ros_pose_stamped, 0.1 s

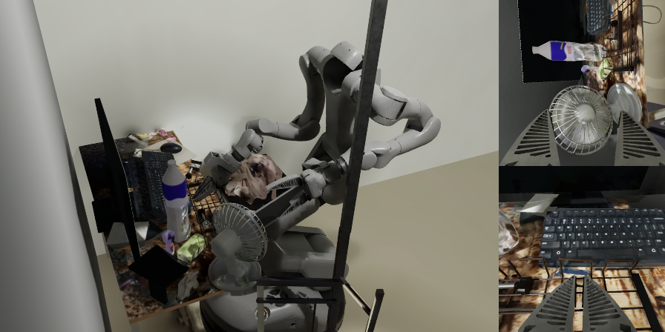R 555 -116 17, 71 -4 -70, -6 -100 0, 12. L 369 258 229, 94 -1 -34, -34 5 -94, 119. Camera 881 1421 1241, -28 -78 -56, -94 34 0
right_pose: {position: {x: 0.5553, y: -0.1163, z: 0.0173}, orientation: {x: 0.922, y: -0.028, z: 0.386, w: 0.011}}
right_gripper: {position: 0.0116}
left_pose: {position: {x: 0.3688, y: 0.2577, z: 0.2286}, orientation: {x: -0.564, y: 0.594, z: -0.399, w: 0.413}}
left_gripper: {position: 0.1187}

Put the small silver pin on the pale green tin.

right_pose: {position: {x: 0.5551, y: -0.1163, z: 0.0172}, orientation: {x: 0.922, y: -0.028, z: 0.385, w: 0.011}}
right_gripper: {position: 0.0090}
